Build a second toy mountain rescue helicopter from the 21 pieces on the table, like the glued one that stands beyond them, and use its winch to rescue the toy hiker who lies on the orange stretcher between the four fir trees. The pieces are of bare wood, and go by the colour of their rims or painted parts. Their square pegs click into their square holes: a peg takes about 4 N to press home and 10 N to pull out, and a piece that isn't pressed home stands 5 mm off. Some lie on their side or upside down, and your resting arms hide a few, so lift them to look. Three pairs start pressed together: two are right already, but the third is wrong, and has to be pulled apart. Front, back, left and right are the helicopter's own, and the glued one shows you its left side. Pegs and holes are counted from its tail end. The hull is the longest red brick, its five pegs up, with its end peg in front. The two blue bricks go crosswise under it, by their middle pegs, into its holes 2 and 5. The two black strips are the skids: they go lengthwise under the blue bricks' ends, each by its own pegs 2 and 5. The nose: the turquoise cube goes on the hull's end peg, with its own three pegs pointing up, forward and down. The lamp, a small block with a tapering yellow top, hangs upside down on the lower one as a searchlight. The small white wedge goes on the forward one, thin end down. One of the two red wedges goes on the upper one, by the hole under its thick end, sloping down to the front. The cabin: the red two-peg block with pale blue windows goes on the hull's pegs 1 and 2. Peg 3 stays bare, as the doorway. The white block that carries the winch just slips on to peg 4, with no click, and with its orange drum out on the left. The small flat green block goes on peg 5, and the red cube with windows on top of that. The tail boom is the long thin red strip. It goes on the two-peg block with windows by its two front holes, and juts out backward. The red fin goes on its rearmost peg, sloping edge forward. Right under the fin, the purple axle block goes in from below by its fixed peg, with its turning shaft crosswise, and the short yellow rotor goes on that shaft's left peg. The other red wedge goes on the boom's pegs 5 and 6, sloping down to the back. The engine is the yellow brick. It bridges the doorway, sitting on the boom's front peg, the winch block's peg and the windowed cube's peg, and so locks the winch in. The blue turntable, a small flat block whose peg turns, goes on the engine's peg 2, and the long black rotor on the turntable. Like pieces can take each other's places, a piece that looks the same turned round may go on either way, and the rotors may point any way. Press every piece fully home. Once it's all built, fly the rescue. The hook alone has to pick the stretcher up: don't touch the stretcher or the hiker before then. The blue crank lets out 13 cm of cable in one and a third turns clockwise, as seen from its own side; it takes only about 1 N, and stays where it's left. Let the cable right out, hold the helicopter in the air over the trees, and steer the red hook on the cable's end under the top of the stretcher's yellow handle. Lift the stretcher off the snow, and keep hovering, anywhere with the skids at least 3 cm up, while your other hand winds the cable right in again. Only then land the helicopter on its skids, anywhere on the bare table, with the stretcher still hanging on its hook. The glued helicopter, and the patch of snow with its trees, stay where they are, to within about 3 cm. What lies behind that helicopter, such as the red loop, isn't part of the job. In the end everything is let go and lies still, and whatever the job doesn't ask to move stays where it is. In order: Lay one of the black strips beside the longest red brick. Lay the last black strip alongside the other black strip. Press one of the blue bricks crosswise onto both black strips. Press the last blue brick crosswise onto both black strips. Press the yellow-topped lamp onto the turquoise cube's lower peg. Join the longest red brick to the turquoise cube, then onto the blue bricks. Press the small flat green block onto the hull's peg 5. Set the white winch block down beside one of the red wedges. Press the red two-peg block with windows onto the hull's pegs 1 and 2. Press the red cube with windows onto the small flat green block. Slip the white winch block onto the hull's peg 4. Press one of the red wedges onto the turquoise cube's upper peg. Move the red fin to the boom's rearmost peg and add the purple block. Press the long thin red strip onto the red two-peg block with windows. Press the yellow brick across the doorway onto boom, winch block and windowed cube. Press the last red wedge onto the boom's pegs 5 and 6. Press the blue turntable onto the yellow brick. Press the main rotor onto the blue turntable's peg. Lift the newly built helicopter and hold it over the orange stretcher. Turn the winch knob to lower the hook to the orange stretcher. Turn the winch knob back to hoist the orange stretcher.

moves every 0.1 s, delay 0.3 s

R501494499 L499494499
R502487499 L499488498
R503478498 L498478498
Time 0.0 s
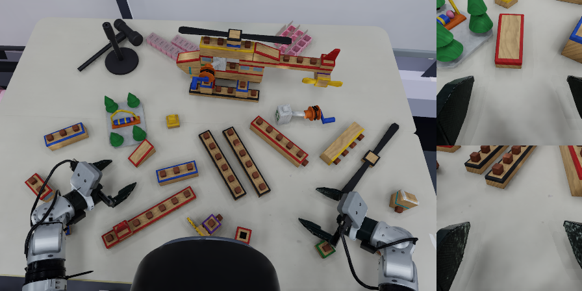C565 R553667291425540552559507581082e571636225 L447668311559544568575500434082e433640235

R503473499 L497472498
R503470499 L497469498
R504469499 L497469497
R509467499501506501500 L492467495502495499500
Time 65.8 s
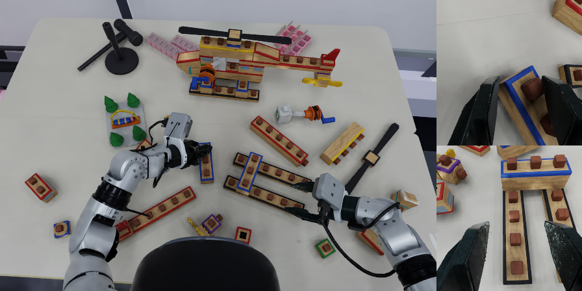C565 R541658292421552532540503592048e582618234 L495667327558564550581460457037e448636268

L499507497
L499506497
L498506497
L498506496
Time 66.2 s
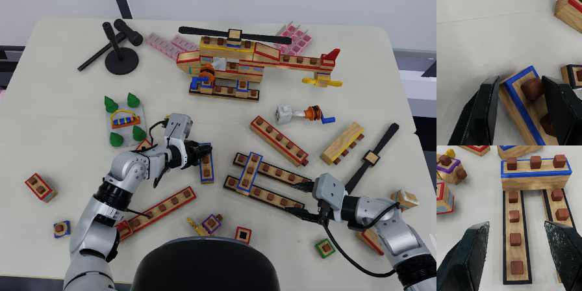C565 R541658292421552532540503592048e582618234 L495668328558564550581460457037e448636268

L499506496
L498506497
L499505497
L499505497
L500500500500500500490
hold
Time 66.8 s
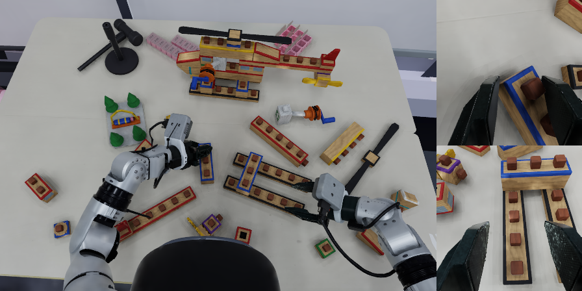C565 R541658292421552532540503592048e582618234 L495668328558564550581460457037e448636268

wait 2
R496498501502497498507
R492496502505493495507
R487494503507487491500 L500499500500500500519
R486494503508484488500 L500499500500500500519
R485495503508482487500 L497493500500500500517
R485496501508482487500 L496485503
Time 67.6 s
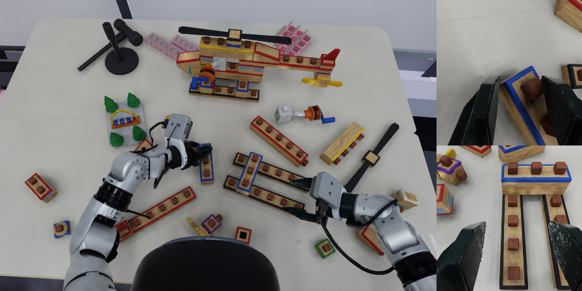C565 R539657294421553531535498594054e582618236 L495669327558564550581460457037e448636268

R485496502507483487500 L491477503
R485496501507483487500 L490470503
R486497502507484488500 L480469498502500497500
R488498501507485489500 L474471492502500497500
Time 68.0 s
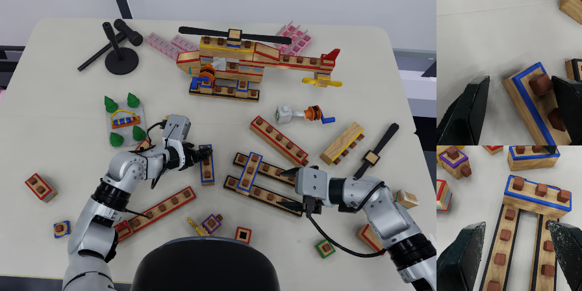C565 R534654296424562521514484598055e581617242 L493668327557566549582461458054e447635268

R490498501505488491500 L474476492502500497500
R491498501505489491500 L476480488502501497500
R491497502505489492500 L472482487502501497500
R490496503506489491500 L467483485502501497500
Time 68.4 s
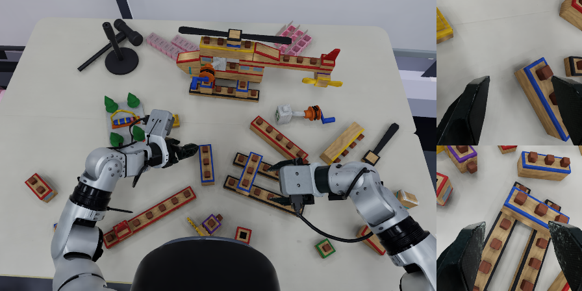C565 R529651297430570513493475596055e580617248 L484661325556567550583461459054e441632266

R489495504507487490500 L468482486502501497500
R488495504507486489500 L468482485502500497500
R491497503505489492500 L477484490503500497500
R491498503506489491500 L490487497503500497500
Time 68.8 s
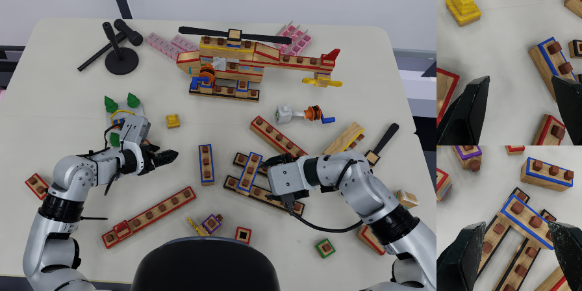C565 R525649298435575509477470593055e578617253 L473658320556567549582461459054e433629260

R489496505508487489500 L499489504504500497500
R486496507510483488500 L499492505503499498500
R486500506509483487500 L499492505503499499500
R487507507509483487500 L498493504
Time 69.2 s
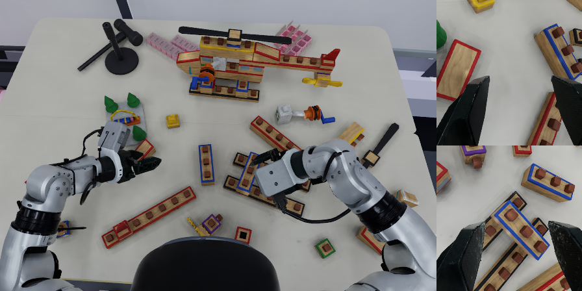C565 R521648299442581505460467585055e575617259 L466656315558566548581460458054e428626255

R487510507510483486500e484492519 L498493504
R487512508510483486500e484491518 L499494503
R487513507510483487500 L500496502
R486515507509483487500 L501497501
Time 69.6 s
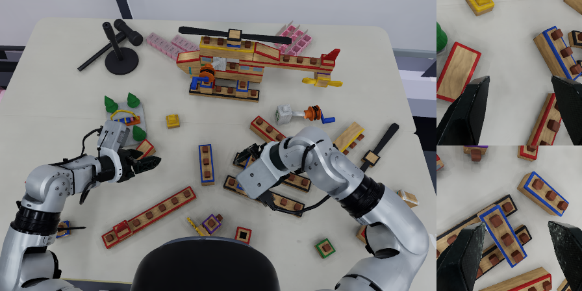C565 R516648301453588503439465571055e569616267 L466655316558566549581460458054e428626255

R487513508510483487500
R487512509511483487500
R487512509511483487500e479490514
R486511510511483487500e477489514
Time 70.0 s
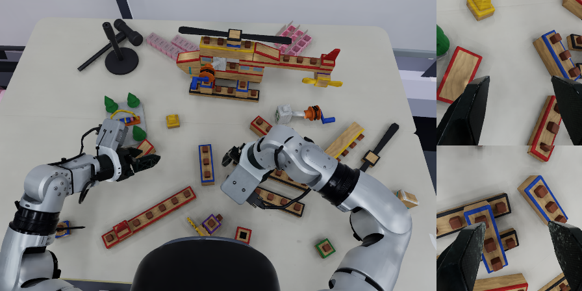C565 R510652303466594504421469552055e563614273 L466654316558565550581460458054e428626255

R486512509511483487500
R486513508510483487500
R487510510511483487500
R491505509508488491500
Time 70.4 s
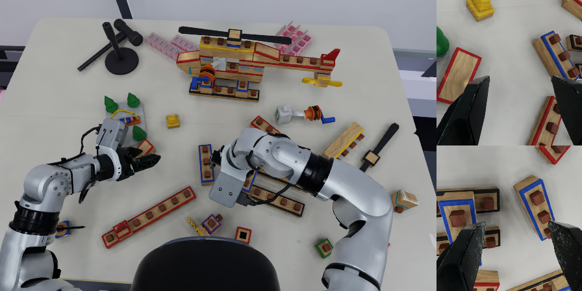C565 R505656305479597509408477531055e556612278 L466654316558564550581460458054e428626255

R493505508507490492500
R493504508507491493500
R491503508508490493500e484491505
R493501507507492495500e487491504
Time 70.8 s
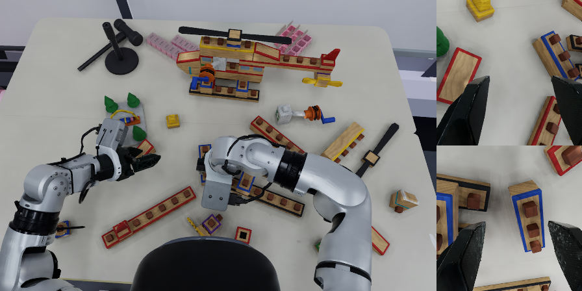C565 R501660307489598514402487512055e548612281 L466654316558564550581460458054e428626255

R494502506506493495500
R493503505505493495500
R492502507506493494500
R494500507506494495500
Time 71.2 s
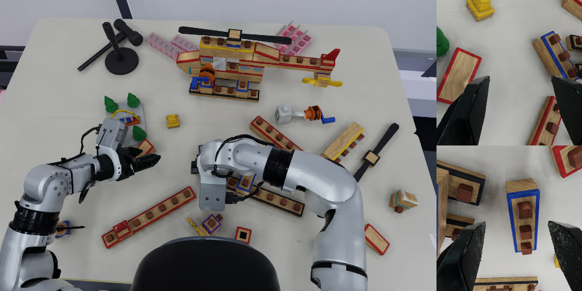C565 R499662308494598519400494501055e544610282 L466654316558564550581460458054e428626255

R496499506504496497500
R498497505503498498500
R498496505
R498496504
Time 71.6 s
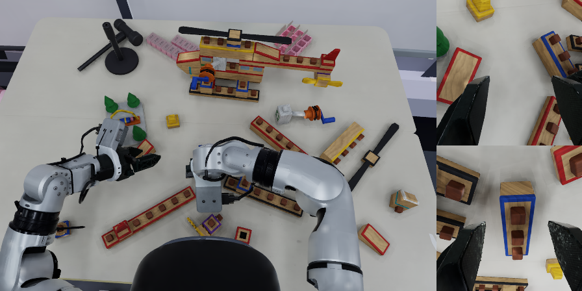C565 R497664308498597522400499493055e541610283 L466654316558564550581460458054e428626255

R498496504
R498496504
R499497503
R499498502
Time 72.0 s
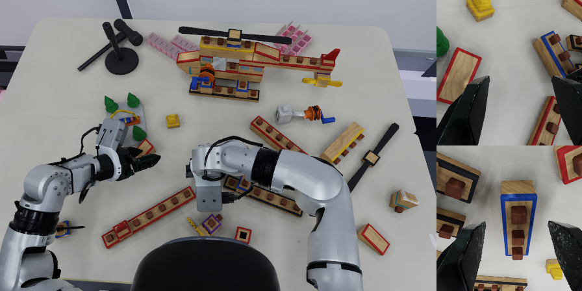C565 R497664309498597523400500492055e540610283 L466654316558564550581460458054e428626255

hold
hold
hold
hold
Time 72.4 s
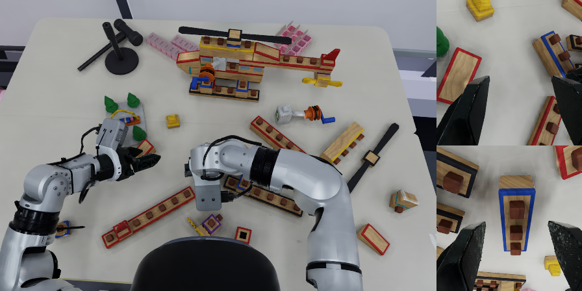C565 R496663310498597524400500492055e540610283 L466654316558564550581460458054e428626255

R500508504
R500514508
R501513507500499500500
R502513506
R501513505
R501511503
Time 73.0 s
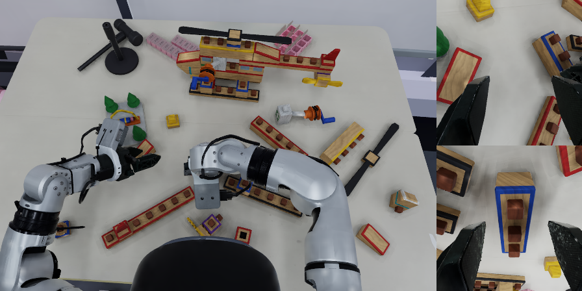C565 R496665311498597525400500492055e538610283 L466654316558564550581460458054e428626255

R502510503
R501510502
R501511502
R501508501
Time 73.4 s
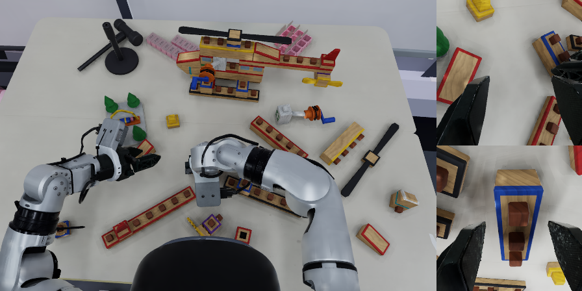C565 R496669313498597525400500491055e537612283 L466654316558564550581460458054e428626255

R502507502
R501508502
R501508501
R501507500
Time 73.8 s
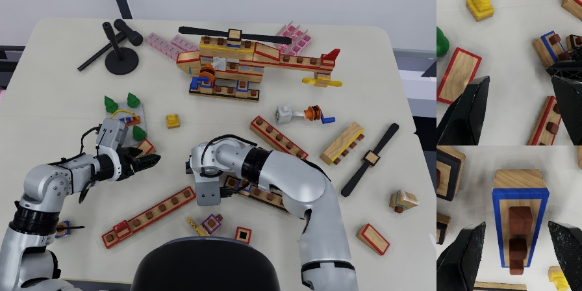C565 R496671314498597525400500491055e536613283 L466654316558564550581460458054e428626255

R502506500
R501505499
R502504499
R501503498499500500460
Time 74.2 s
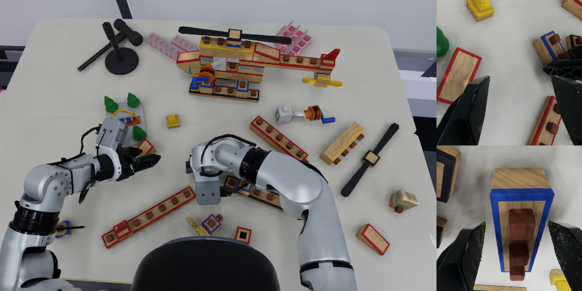C565 R496673315498597525400500491055e535613282 L466654316558564550581460458054e428626255

R501503498499500500460
R501502498499500500460
R501502498499500500469
R501502498499500500469
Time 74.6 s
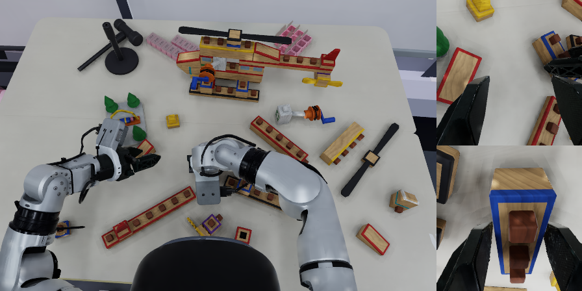C565 R496673315498597525400500491037e534614282 L466654316558564550581460458054e428626255

R501502499499500500469
R502502499
R501502499
R501502499
R501502499
R501502499
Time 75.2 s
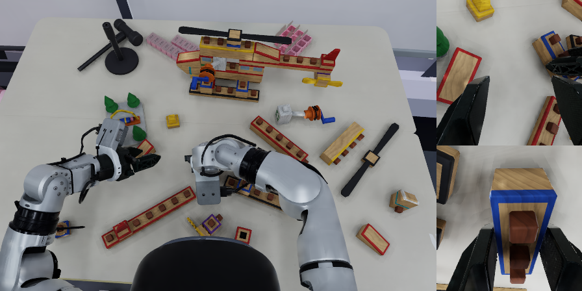C565 R496673315498597525400500491031e534614282 L466654316558564550581460458054e428626255

R501502499
R501502499
R501502499
R502495499
R502489499
R509478496500503500490
R511467494500504501490
R523459491501508502490
R529457487500509502490
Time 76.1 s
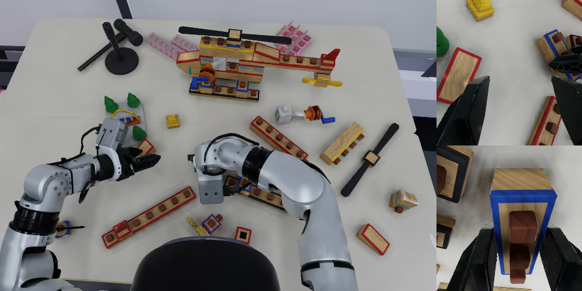C565 R498672315500597524400502492031e537613282 L466654316558564550581460458054e428626255

R537458484500510502490
R537460481499510502490
R536472482500510502490
R533484483500509502490
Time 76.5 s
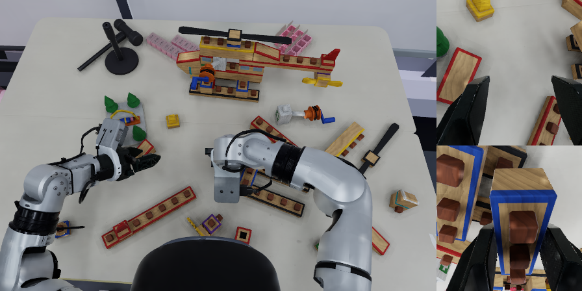C565 R510661312503597524400502504031e549608281 L466654316558564550581460458054e428626255

R529493486500508502490
R529500488500508502490e524490481
R529507488500508502490e522492480
R530512488500508501490
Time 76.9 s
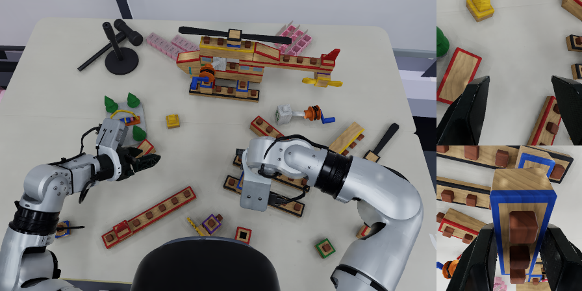C565 R525653306506597522402502518031e563603275 L466654316558564550581460458054e428626255

R517508492500505501490
R514507496501504500490
R512508497501504501490
R516510496501504500490
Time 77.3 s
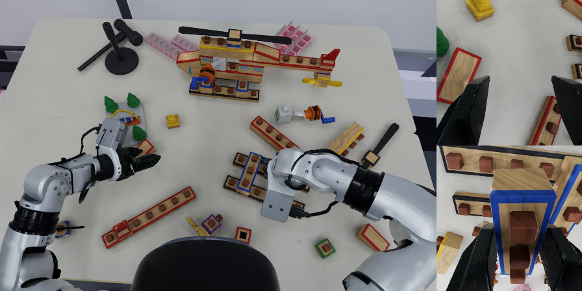C565 R536656302507598520404501528031e571601267 L466654316558564550581460458054e428626255

R512508497502503500490
R509506499
R506505500502502500490
R503505501
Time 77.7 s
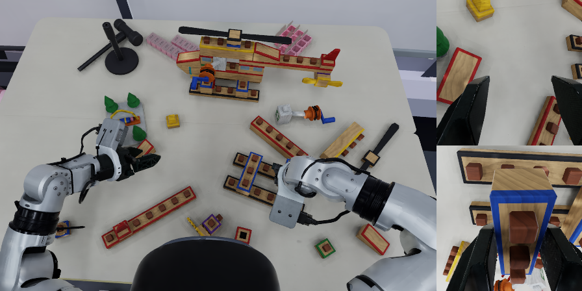C565 R541660299508598519406501533031e573602264 L466654316558564550581460458054e428626255

R502506501
R502506501
R502506501
R502505501501501500490
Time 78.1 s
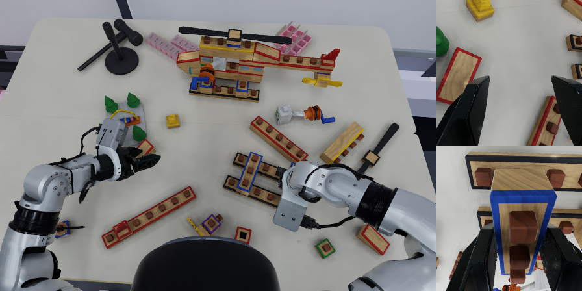C565 R544662299509598519406502535031e575602263 L466654316558564550581460458054e428626255

R501502502
R500500502
R499499502
R500498502
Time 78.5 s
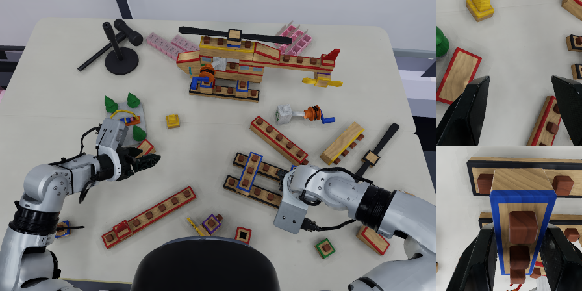C565 R544665298509598519406502535031e575603262 L466654316558564550581460458054e428626255

R499498502
R500498502
R500499502
R500499502
R500499502
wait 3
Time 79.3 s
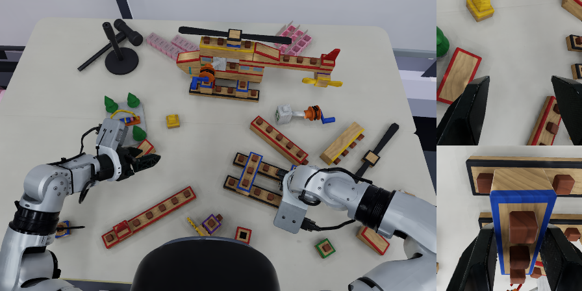C565 R544665298509598520407501536031e575603262 L466654316558564550581460458054e428626255

hold
R498502502499502500490
R497504503499503500490
R497504503499504500490
R500502501
hold
R500501498
hold
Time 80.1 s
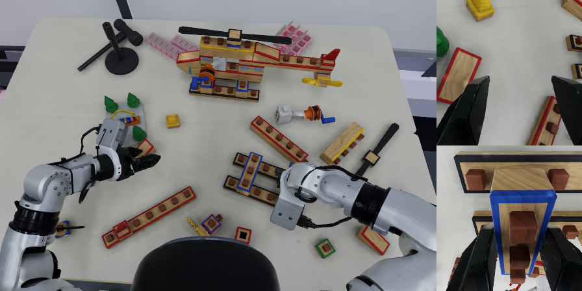C565 R543665300509598520407501538031e574604264 L466654316558564550581460458054e428626255

R500501498
hold
hold
hold
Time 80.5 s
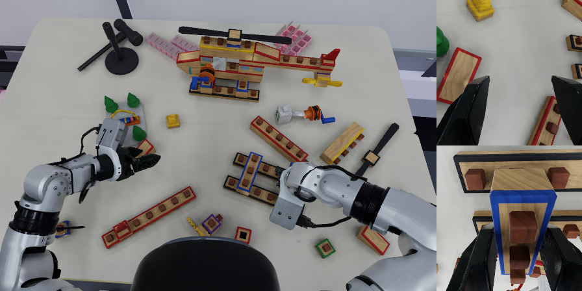C565 R543665300510598520408501539031e574604264 L466654316558564550581460458054e428626255

hold
R500501499
R500501498
R500500498
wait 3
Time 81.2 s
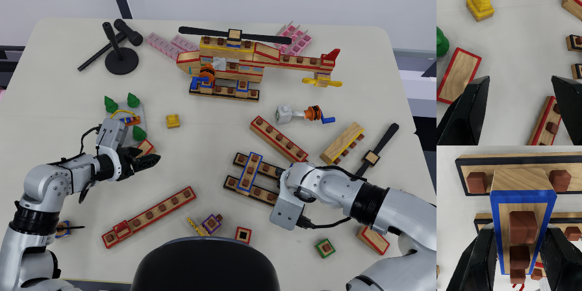C565 R544666299510598519408501540031e574604264 L466654316558564550581460458054e428626255

hold
hold
hold
hold
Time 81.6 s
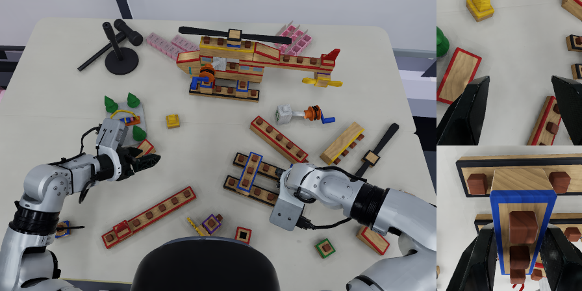C565 R544666299510598519408501539031e574604264 L466654316558564550581460458054e428626255

R500501500
R500502500
R500503500
R500503500
R500504500
R500504499
R500504498
R500505497498499500490
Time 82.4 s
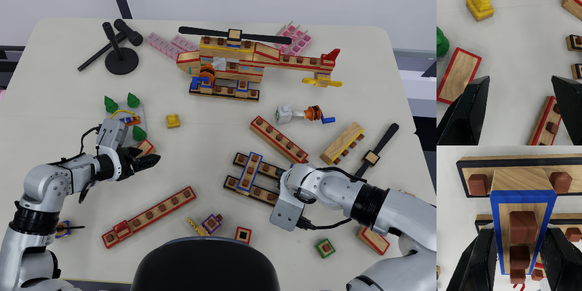C565 R544666299510598519408501540031e574604264 L466654316558564550581460458054e428626255

R501505497
R500503498
R500503498
R500502499
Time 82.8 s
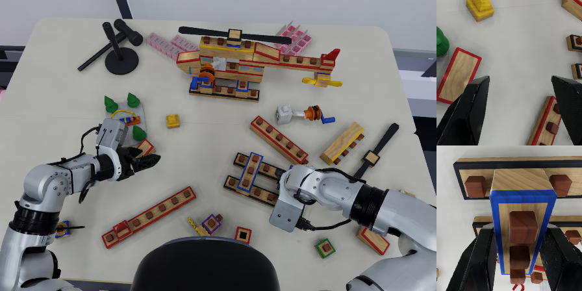C565 R543667299509598519408501539031e574605264 L466654316558564550581460458054e428626255

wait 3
R500506497498500500490
R500510495
R500513493496500500490
R501514491495499500490
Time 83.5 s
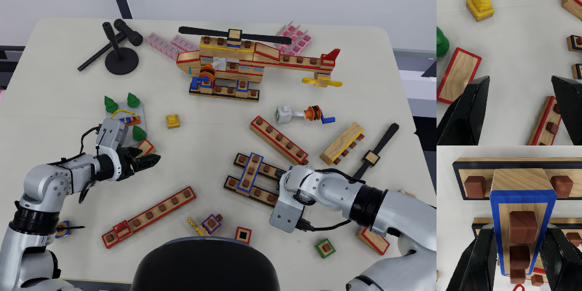C565 R543667298509598518408501539031e574605264 L466654316558564550581460458054e428626255

R501513491493499501490
R501511490491500502490
R501509491492500501490
R501508492494500501490
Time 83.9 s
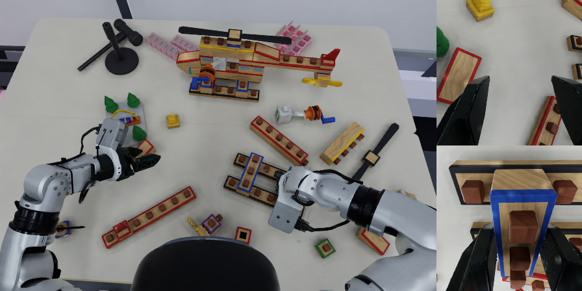C565 R543669298509598518408502539031e574606264 L466654316558564550581460458054e428626255

R501508492500500498490
R500508491504500497490
R501508491503500497490
R500508491
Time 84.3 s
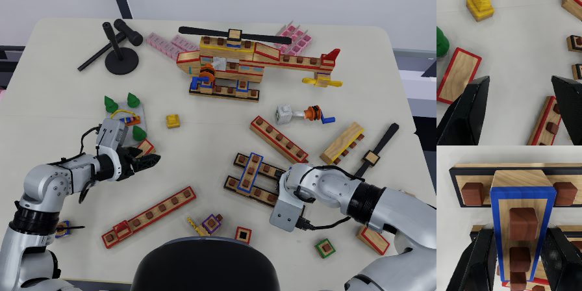C565 R543670298508599514408501539031e573606264 L466654316558564550581460458054e428626255

R500508491495499500490
R500508491493499501490
R500504496495500501490
R500500500498500501490
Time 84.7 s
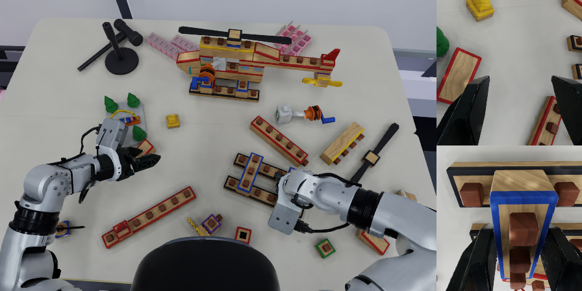C565 R543670298510597520408501539031e574606264 L466654316558564550581460458054e428626255

R500498501500500500490
R500496503501500500490
R500497503
R500497503
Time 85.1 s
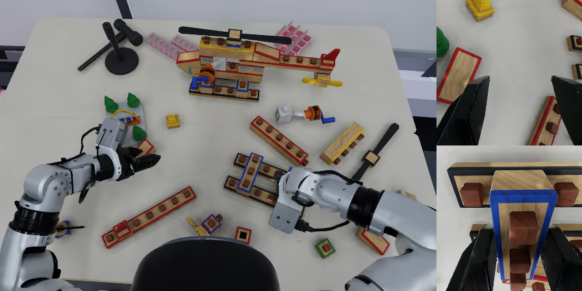C565 R544670298509598518408501539031e574606264 L466654316558564550581460458054e428626255

R500498502
R499498502
R499498502
R500498501
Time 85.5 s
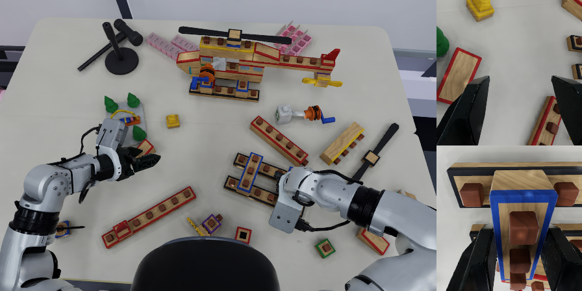C565 R543670299509598519408501538031e574606264 L466654316558564550581460458054e428626255

R499498501
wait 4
Re503514495
Re504528490
R500498504e503537487
R500497504e498539488
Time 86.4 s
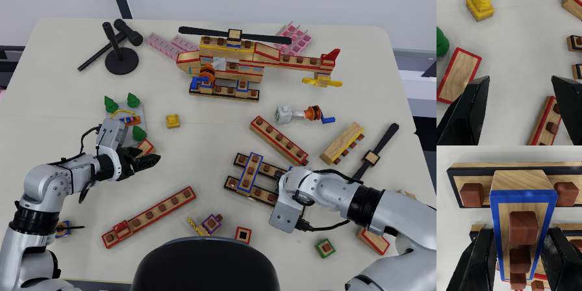C565 R543669298509598518408501539031e574607264 L466654316558564550581460458054e428626255

R500497504e497528491
R501497503
R503497502
R502499500
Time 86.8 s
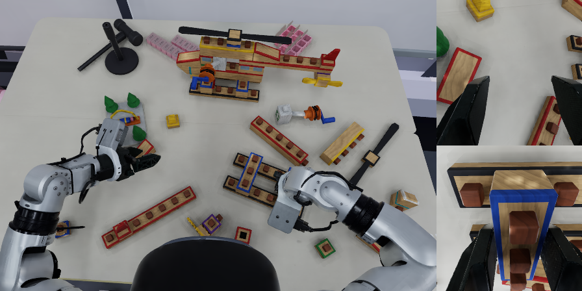C565 R543670298508598517408500540031e574618260 L466654316558564550581460458054e428626255

hold
R500501498
hold
hold
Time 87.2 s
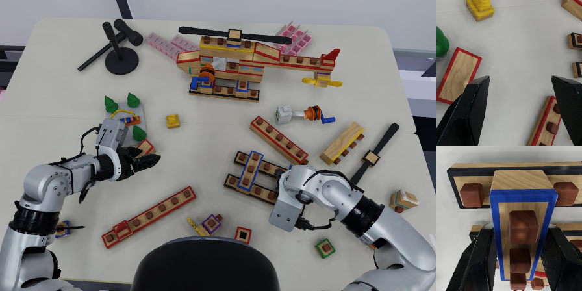C565 R544669299509598519408501539031e574620259 L466654316558564550581460458054e428626255

hold
R500500500500500500518 L501502507502496502500
R500500500500500500518 L503503513503492504500
R499494497500500500516 L506504521506487506500
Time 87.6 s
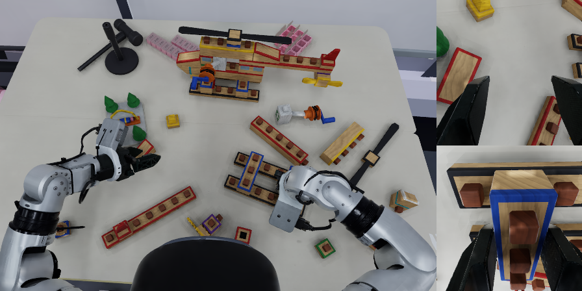C565 R544669299509598518408501539031e574621259 L466654316558564550581460458054e428626255

R498489494 L507503526507485508500
R498481492498501500500e505480503 L507503528508483509500
R498476491497501500500e505474504 L506504529508482510500
R506477488489502500507 L505507527508482511500
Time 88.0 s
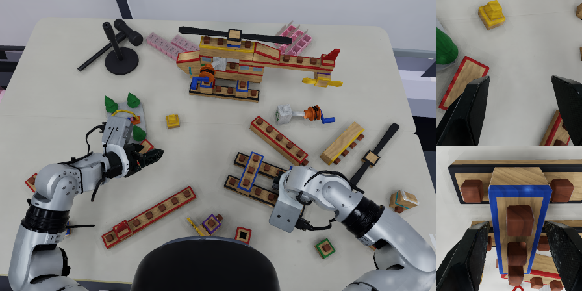C565 R543668299509598519408501539048e574620259 L467656321548565559588467465054e431630257

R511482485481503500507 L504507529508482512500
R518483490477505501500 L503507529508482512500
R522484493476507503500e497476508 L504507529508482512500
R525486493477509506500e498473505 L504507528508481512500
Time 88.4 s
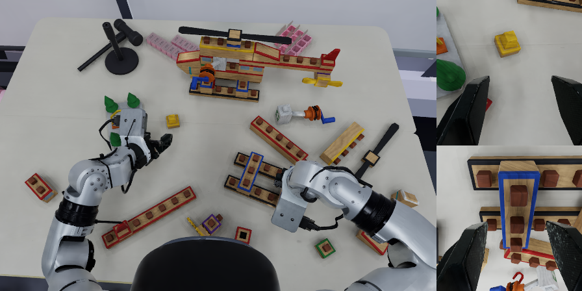C565 R544659297510598515408503539052e575612260 L470657331528563573596478482054e439635261

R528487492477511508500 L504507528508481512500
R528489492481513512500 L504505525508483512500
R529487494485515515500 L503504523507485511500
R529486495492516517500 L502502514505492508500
